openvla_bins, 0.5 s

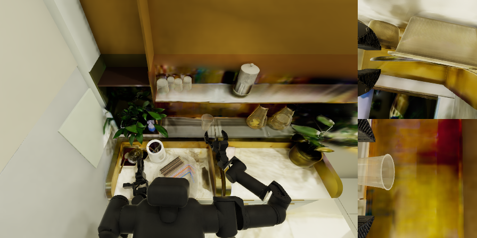R 253 80 1154, -9 -77 63, 100 -7 6, 105. L -301 326 1259, -16 -74 65, -18 -63 -76, 31. Camera 1255, 0 -63 -77

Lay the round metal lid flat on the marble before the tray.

128 128 128 128 128 128 255 127 125 131 128 128 129 0
